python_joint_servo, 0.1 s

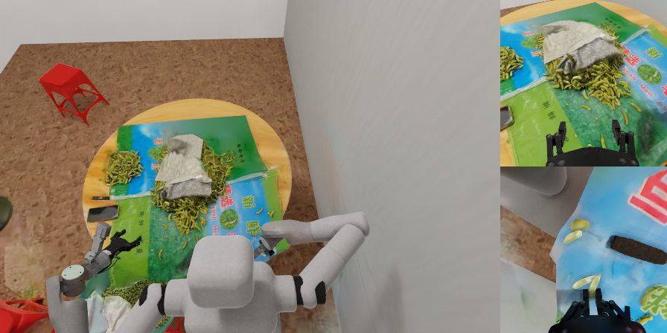R joints 82 48 -120 -129 1 46 46, 230 -144 14, 6 7 -100, 82 57 9, 10. L joints 82 35 -84 -127 -58 30 -50, 258 418 243, 73 -35 -59, -41 -91 2, 70. Camera -83 -47 1302, 52 -3 -85, -6 -100 0
right.servo_j([1.427, 0.838, -2.102, -2.258, 0.010, 0.811, 0.803])
right.gripper.move(0.010)
left.servo_j([1.423, 0.611, -1.461, -2.216, -1.014, 0.523, -0.868])
left.gripper.move(0.070)

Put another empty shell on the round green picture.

right.gripper.move(0.006)
